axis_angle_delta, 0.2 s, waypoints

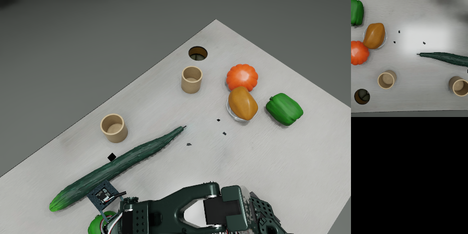R 146 220 28, 15 23 -96, 4 -97 -23, 66. Camera 74 139 553, 34 -30 -89, -64 -77 2

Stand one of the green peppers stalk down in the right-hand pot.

position: 0.0 0.0 0.0; rotation: -0.77 0.53 -0.37 0.1; gripper: 6.1
